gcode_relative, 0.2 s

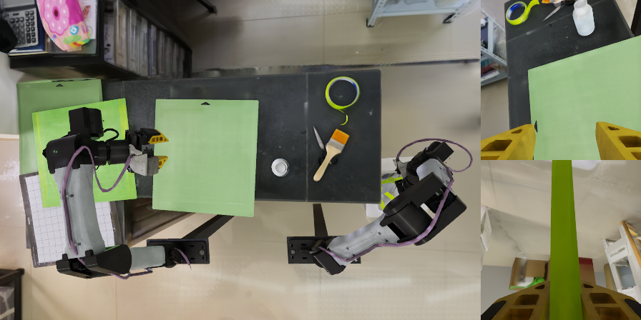R 126 -525 -125, -55 -15 -82, 25 -97 1, 15. L 324 150 242, 2 -73 -69, -94 23 -27, 42. Camera 289 -211 1055, -1 20 -98, -6 -98 -20

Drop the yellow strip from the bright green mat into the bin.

T1 G91 G1 X-0.1 Y0.0 Z-7.7 A-0.1 B0.6 C0.4 S10.3
T2 G91 G1 X-0.3 Y0.0 Z0.3 A0.0 B0.2 C0.0 S41.9
